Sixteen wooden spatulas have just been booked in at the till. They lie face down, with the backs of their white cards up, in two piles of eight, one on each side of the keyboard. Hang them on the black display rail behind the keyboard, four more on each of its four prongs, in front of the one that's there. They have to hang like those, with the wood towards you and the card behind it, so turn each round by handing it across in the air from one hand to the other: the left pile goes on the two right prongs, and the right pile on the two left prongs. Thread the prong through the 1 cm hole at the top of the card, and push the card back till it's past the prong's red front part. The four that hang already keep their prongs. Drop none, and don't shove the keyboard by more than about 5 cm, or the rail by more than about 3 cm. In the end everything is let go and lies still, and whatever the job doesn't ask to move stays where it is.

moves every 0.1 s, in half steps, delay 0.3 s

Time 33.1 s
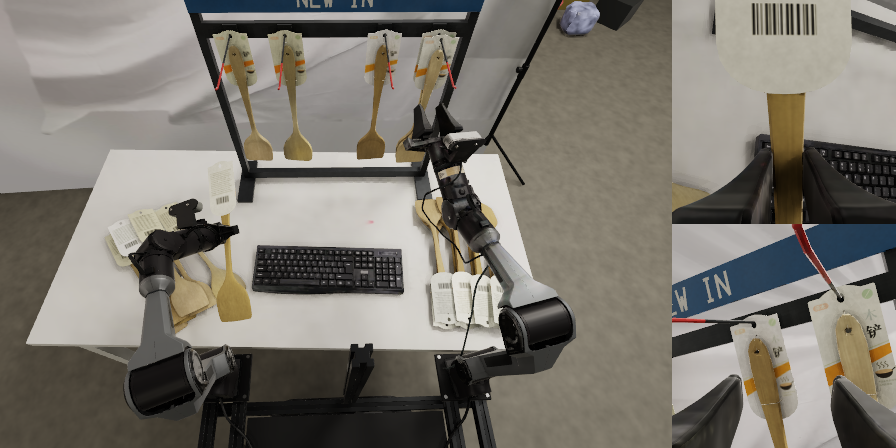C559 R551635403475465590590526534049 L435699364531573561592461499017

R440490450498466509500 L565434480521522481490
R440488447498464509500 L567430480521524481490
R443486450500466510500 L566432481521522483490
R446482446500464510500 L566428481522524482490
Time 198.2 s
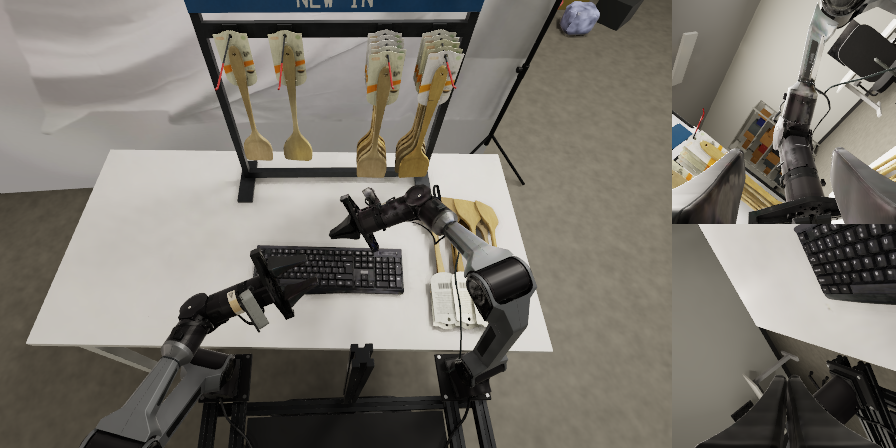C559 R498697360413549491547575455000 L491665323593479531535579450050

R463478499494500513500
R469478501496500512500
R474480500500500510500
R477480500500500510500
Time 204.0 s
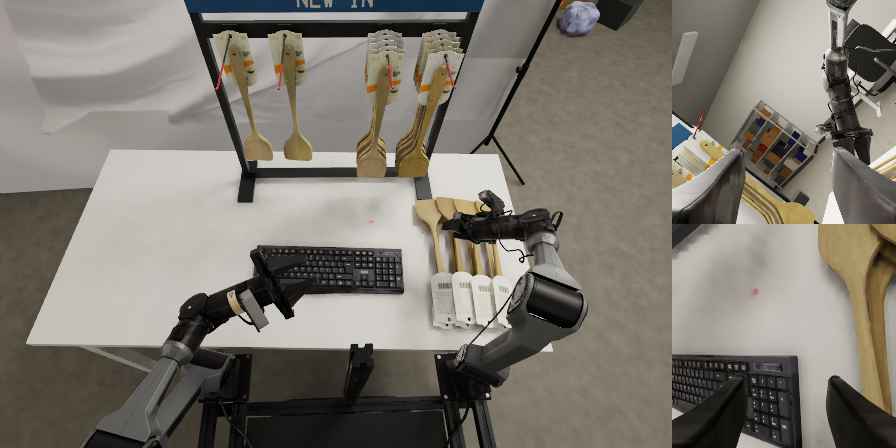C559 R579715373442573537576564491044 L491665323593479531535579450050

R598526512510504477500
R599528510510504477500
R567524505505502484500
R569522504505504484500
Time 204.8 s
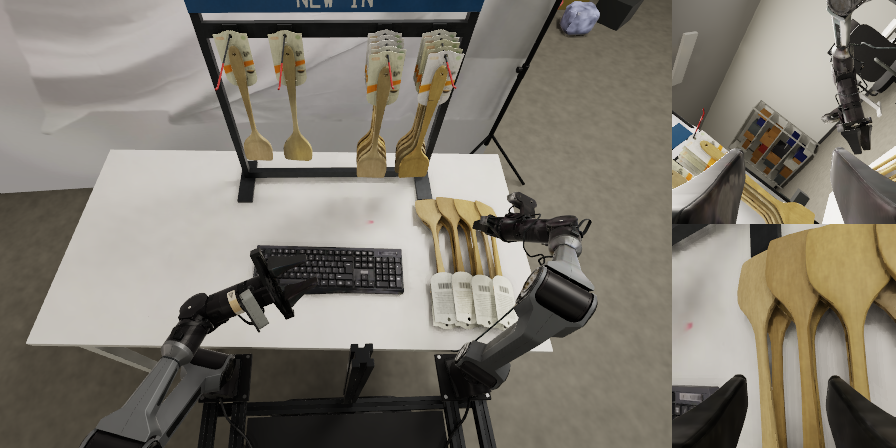C559 R603719377458577549586551494044 L491665323593479531535579450050

R548524500503502487500
R546524501502502488500
R541522500500504490500
R537520499502504491500
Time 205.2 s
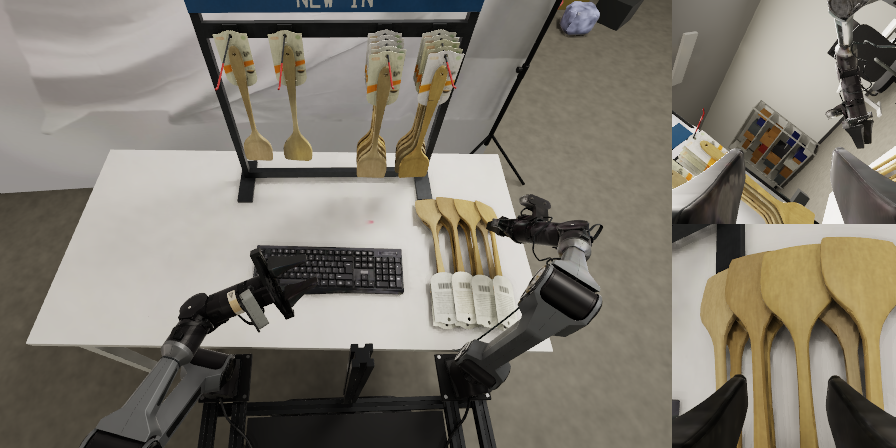C559 R615721378467577554590543494044 L491665323593479531535579450050

R530518498501502493500
R527518498501502493500
R524518499
R526518500501502496500
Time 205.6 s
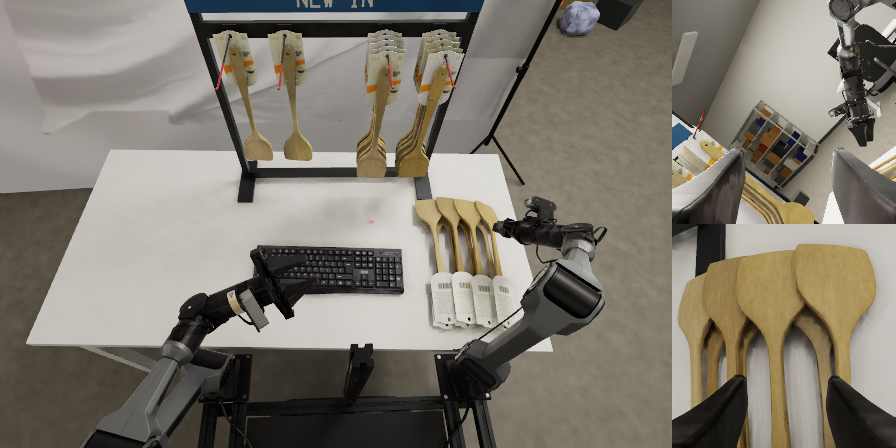C559 R620723378471578556592539493044 L491665323593479531535579450050

R524516499501502496500
R518514499
R512512497
R510512497
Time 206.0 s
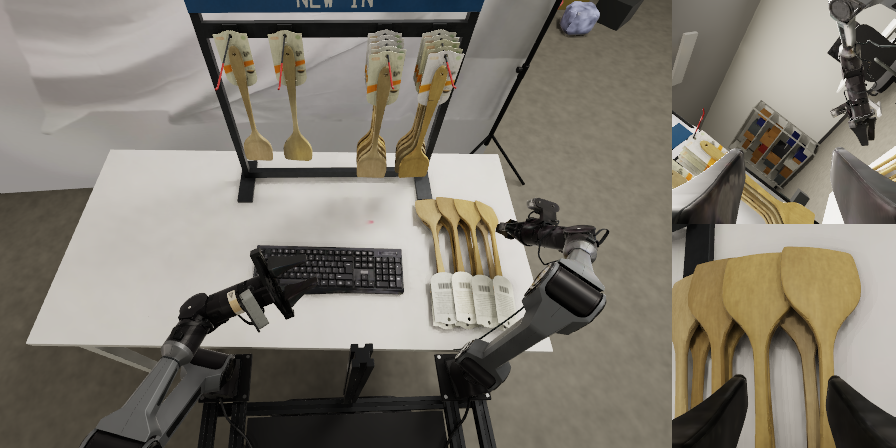C559 R622724378473578556593537493044 L491665323593479531535579450050

R507510498
R507510498
R507510498
R507510498
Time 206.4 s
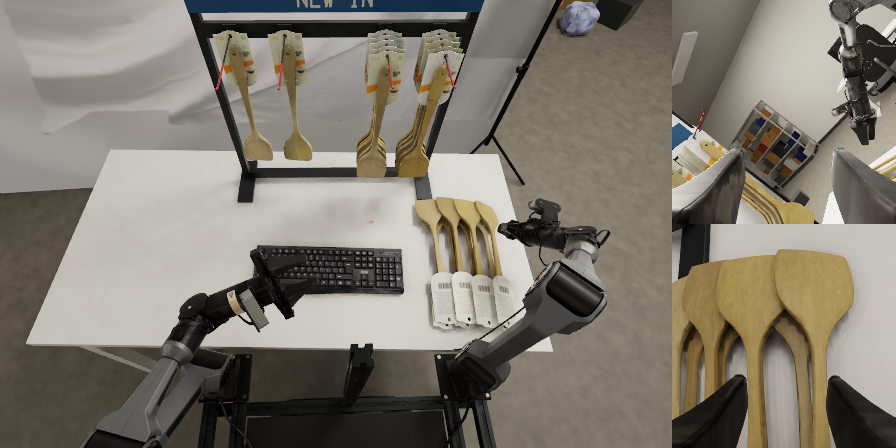C559 R624725379474578557593536494044 L491665323593479531535579450050

R504506498
hold
hold
hold
R500530500498498506492
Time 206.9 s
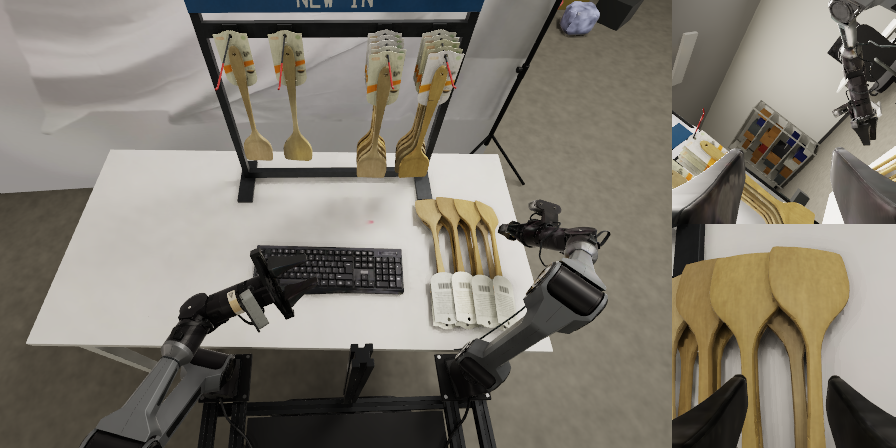C559 R624726378474578557593536493044 L491665323593479531535579450050

R499560502497494510492
R499558502497494510500
R496556502498496509500
R495550503499498507500
R490548503499498507500
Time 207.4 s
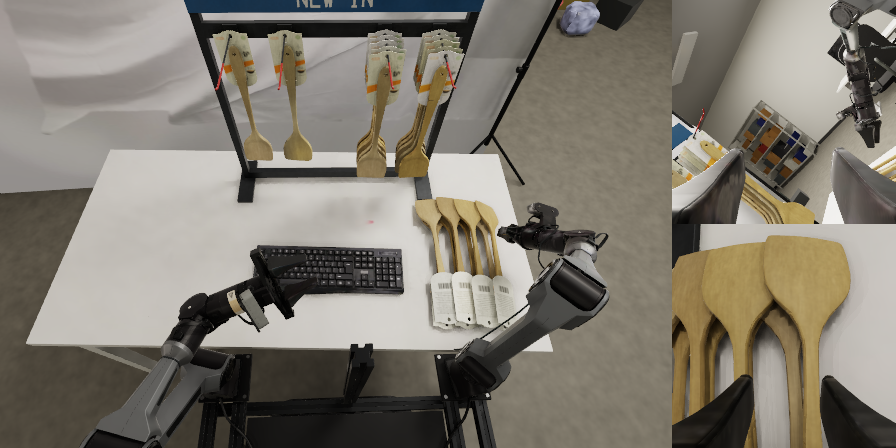C559 R625730378472578556592538494037 L491665323593479531535579450050

R491538498498498506500
R490534497
R490530497
R488528496
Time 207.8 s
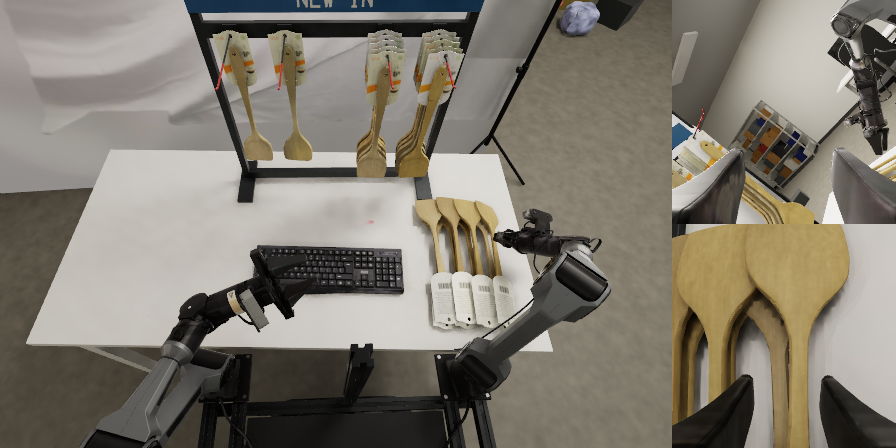C559 R625739379468577555591541495036 L491665323593479531535579450050

R488524496
R488522496499498504500
R487520497
R485522496
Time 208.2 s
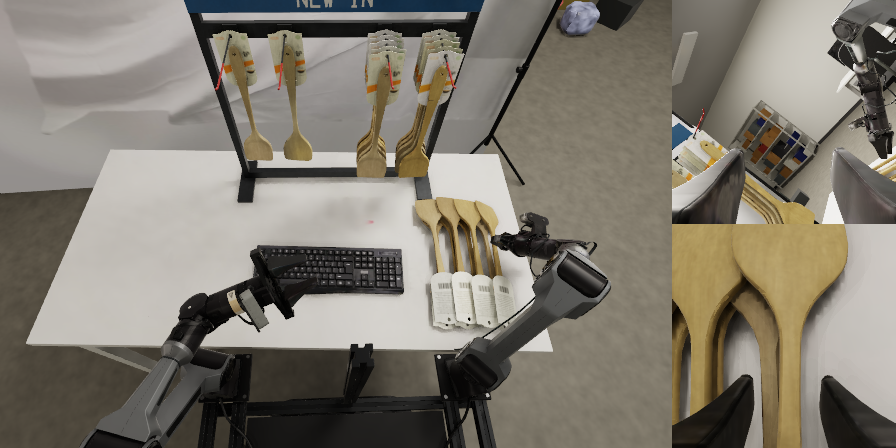C559 R625744379468577554591541495036 L491665323593479531535579450050

R487520497
R488514496
R491508495
R489504494
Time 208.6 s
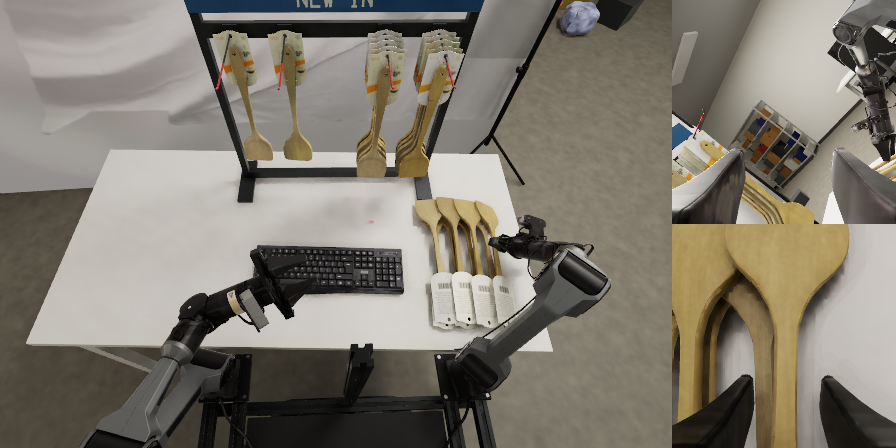C559 R624746379467577554591542495036 L491665323593479531535579450050

R489504494
R488504496
R488504496
R492502497
R494502498
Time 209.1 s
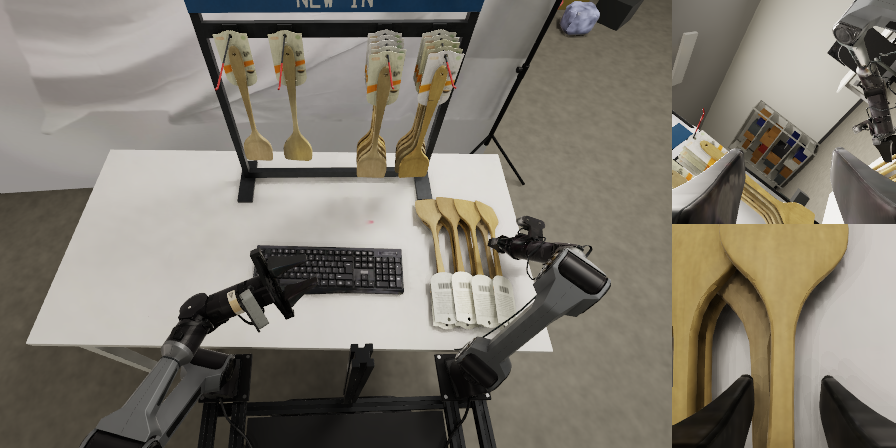C559 R624747379467577554591542495036 L491665323593479531535579450050

hold
hold
hold
hold
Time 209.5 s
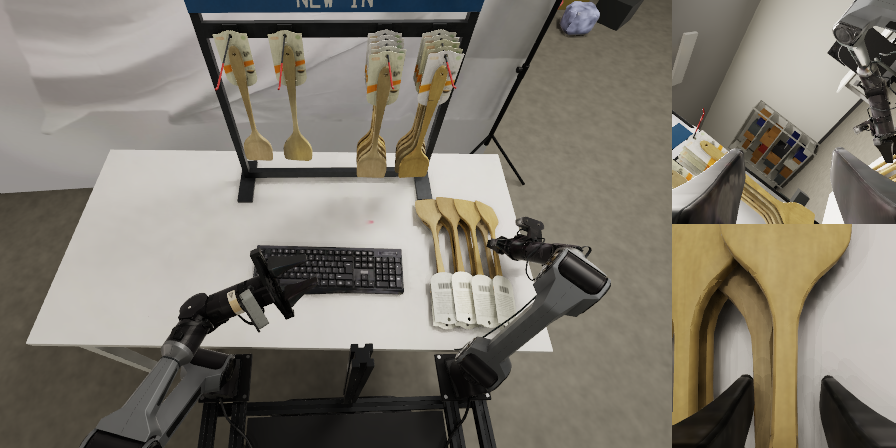C559 R623748379466577554590543495036 L491665323593479531535579450050

R499496502
R500494500
R500494500500500500464
R500494500500500500464
R500494500500500500479
R500494500500500500486
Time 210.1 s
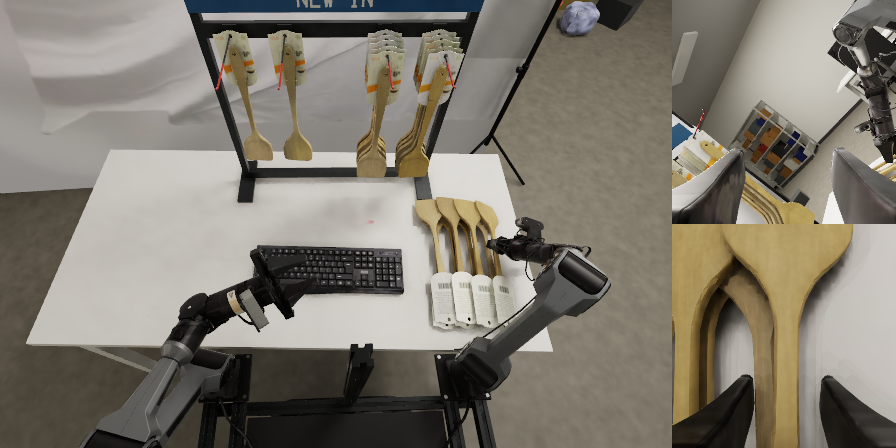C559 R623748379466577554590543495029 L491665323593479531535579450050

R500494500500500500486
R500496500500500500486
R500496500
R500496500
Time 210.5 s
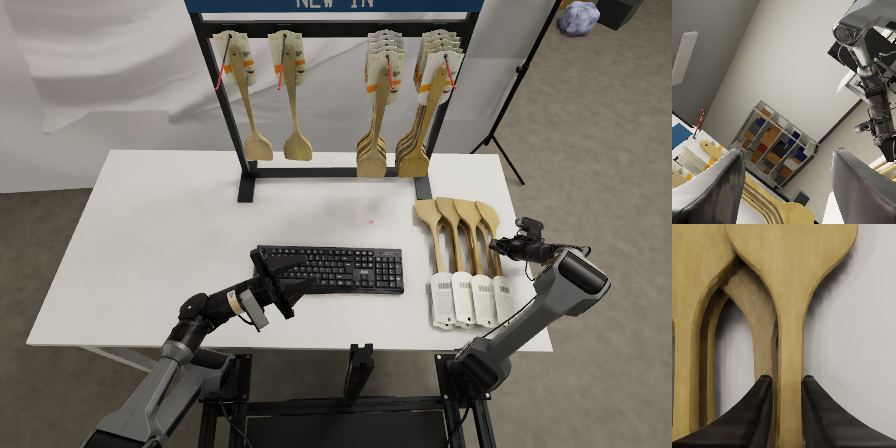C559 R623748379466577554590543495015 L491665323593479531535579450050

R500496500
R500496500
hold
hold
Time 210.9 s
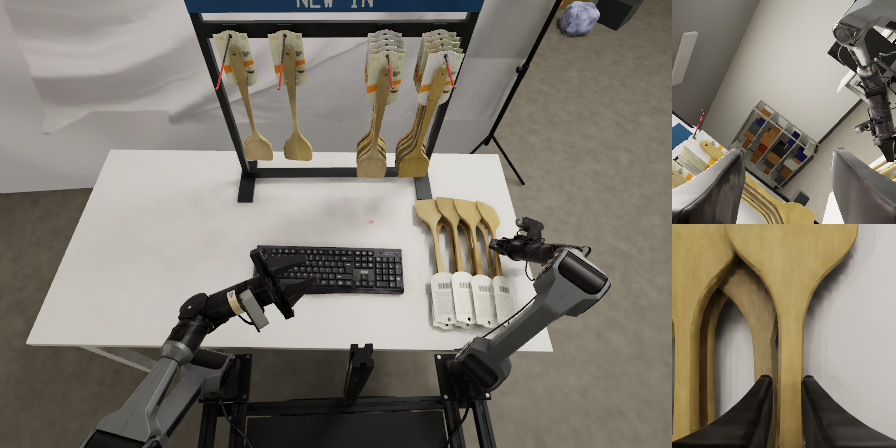C559 R623748379466577554590543494015 L491665323593479531535579450050

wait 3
R488468496502496501490
R476436491502492501490
R448412479501486506490
R425406469497482508490
R403414461493482512490
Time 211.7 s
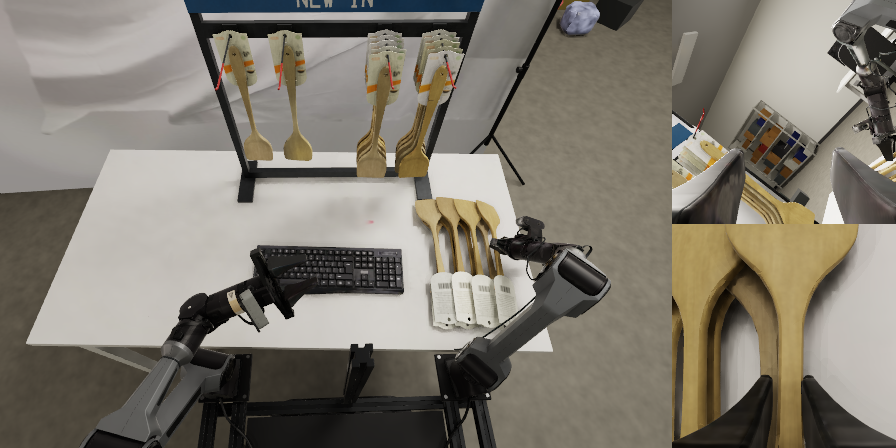C559 R622745378466577554590543496015 L491665323593479531535579450050

R393424458489482514490
R398444465488486516490
R407458472486490514490
R415468478486492514490
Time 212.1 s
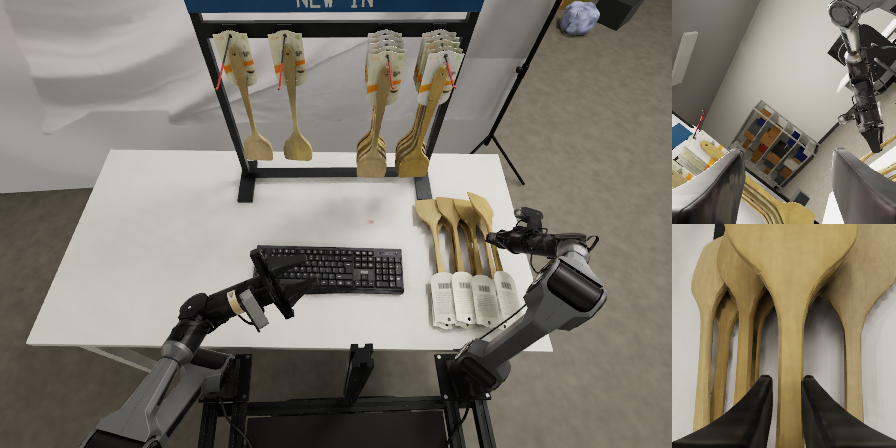C559 R611729374458576550589546504015 L491665323593479531535579450050

R446482485490496510490
R443484488491496511490
R433486490490498513490
R418482491488496516490
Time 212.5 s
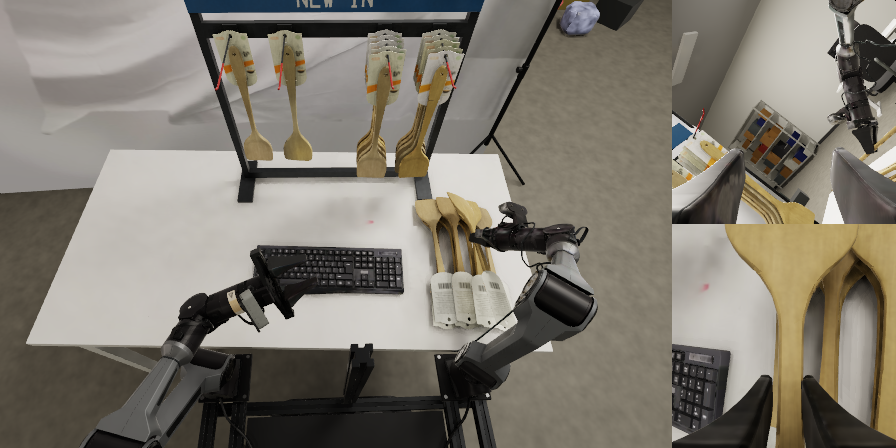C559 R596721370449575542585553507015 L491665323593479531535579450050

R438486494490498513490
R437488499489500514490
R430488501489502517490
R416484502487502520490
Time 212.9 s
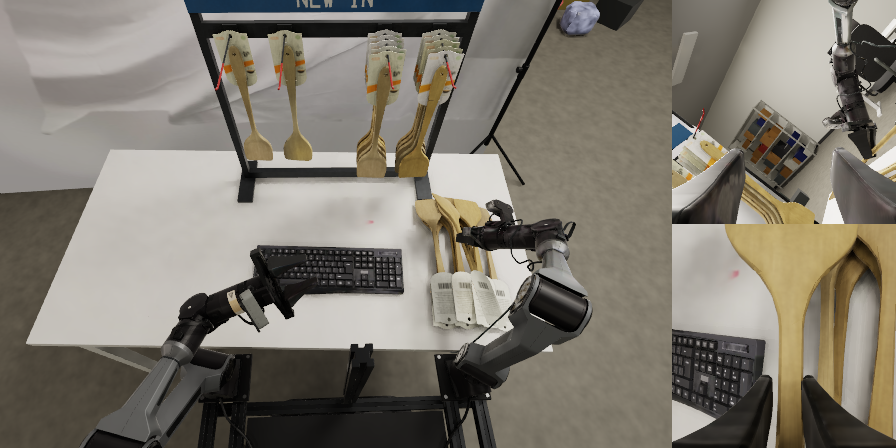C559 R585718368444575536581558507015 L491665323593479531535579450050

R438488501489502517490
R436488503488502516490
R428488504486502517490
R414486506484502520490
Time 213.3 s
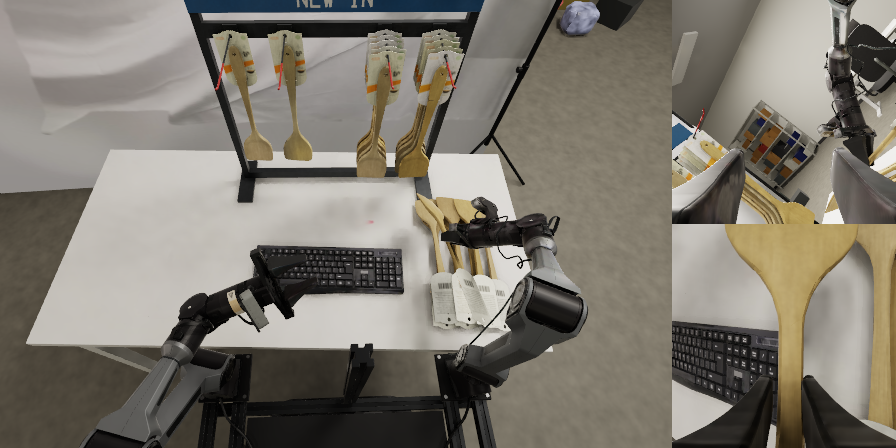C559 R574716368438572531577564504015 L491665323593479531535579450050

R438488507489504517490
R438488507488504516490
R431488506485504519490
R417488508481504521490
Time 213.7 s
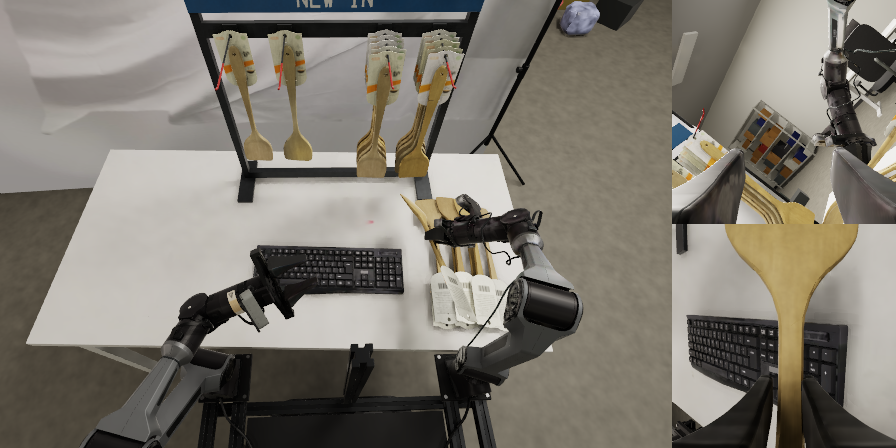C559 R562714367432569525571570499015 L491665323593479531535579450050

R440492511488504516490
R440492511486504514490
R431488509483504515490
R419486509481504518490
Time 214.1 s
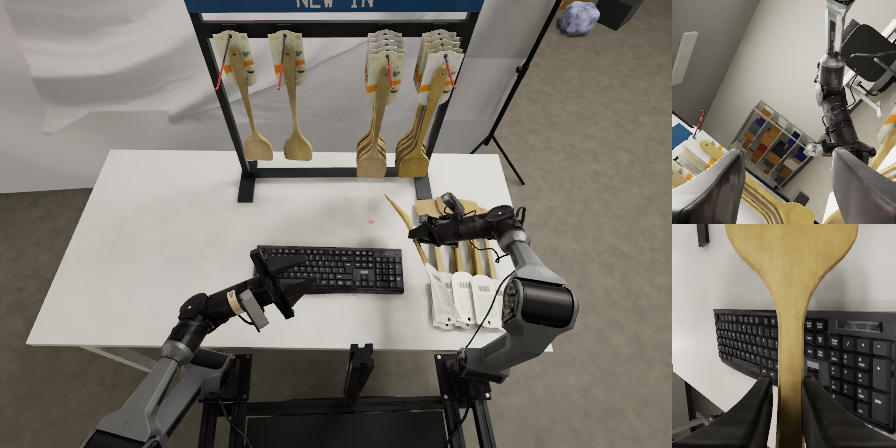C559 R551712367427565520565576493015 L491665323593479531535579450050

R440490511486504514490
R441490510484504513490
R434488509483504515490
R421484506479504517490
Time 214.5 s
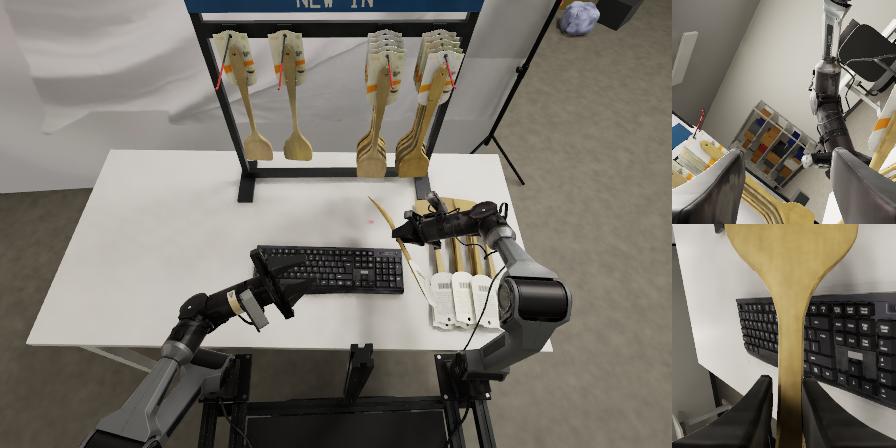C559 R540709366422561514559579487015 L491665323593479531535579450050

R441488507484504513490
R441486507484504513490
R435482505482504513490
R420476501478502515490
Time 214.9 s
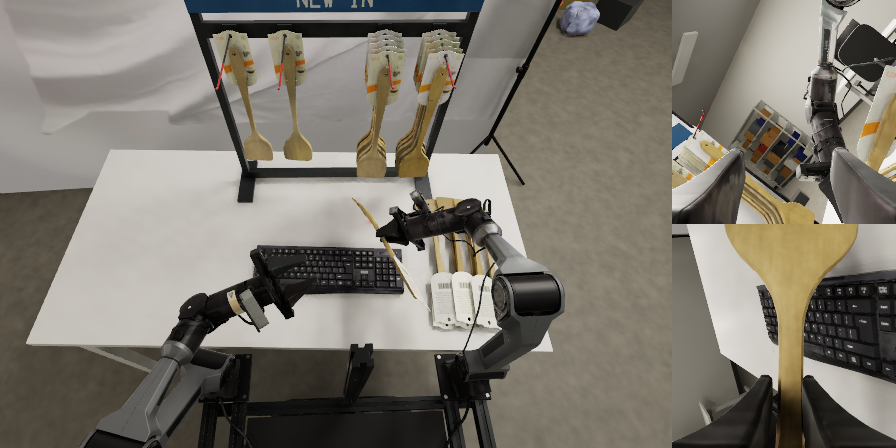C559 R529707364418556508554582480015 L491665323593479531535579450050

R441484504484502510490
R440482501484502510490
R434478499483502512490
R423472497479502514490
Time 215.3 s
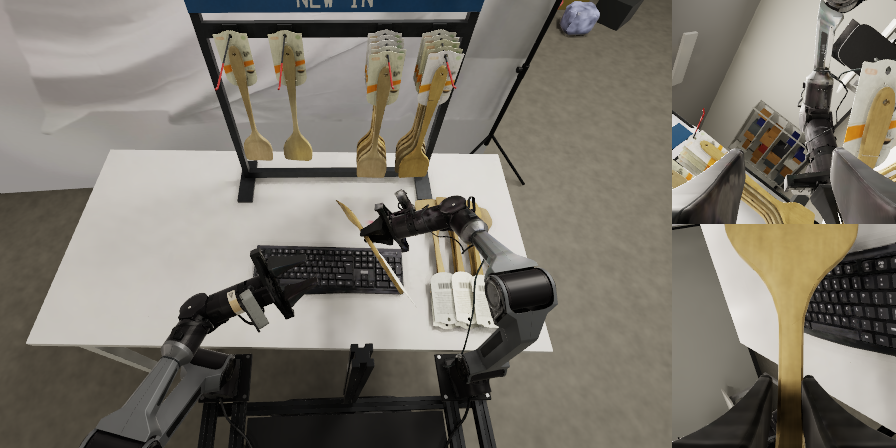C559 R518704363414551502549583472015 L491665323593479531535579450050

R442480502483502512490
R440480501481502511490
R433478500481500511490
R426474497478500511490
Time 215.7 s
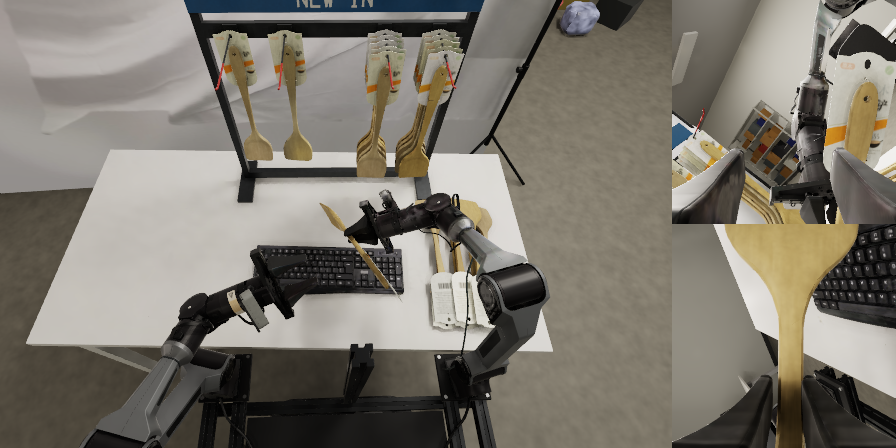C559 R508700360411546496545583466015 L491665323593479531535579450050

R440480498483500509490
R449486503484502508490
R454490507487502507490
R455490508487504507490
